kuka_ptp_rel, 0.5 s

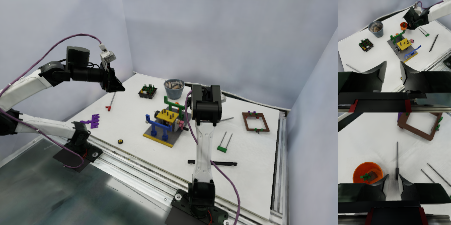R joints 24 126 84 -14 50 51, 497 -208 31, 64 -56 -53, -68 -73 -4, 29. L joints -30 39 56 -38 2 3, 214 177 292, 79 -50 -36, -54 -84 -3, 44. Camera -290 -340 692, 68 37 -63, 47 -88 -1

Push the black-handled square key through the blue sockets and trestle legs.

R: PTP_REL {A1 -0.01, A2 -0.15, A3 -0.48, A4 0.90, A5 0.01, A6 -0.49}
R: GRIP(29.6)
L: GRIP(44.3)
